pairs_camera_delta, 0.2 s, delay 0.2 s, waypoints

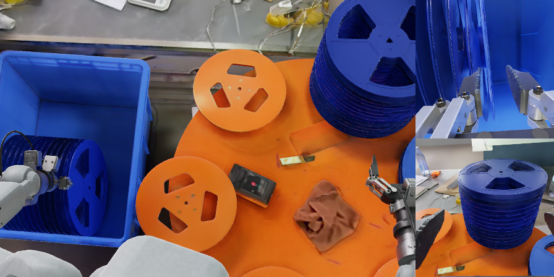R 412 40 1251, 4 -78 62, 100 6 1, 100. L -438 141 1785, 18 11 98, 98 2 -18, 25. Camera 1567, 0 -39 -92

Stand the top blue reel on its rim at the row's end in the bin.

L: position x=-13 y=-11 z=-92 rotation rx=+0.4 ry=-0.1 rz=+0.2 grip=+35
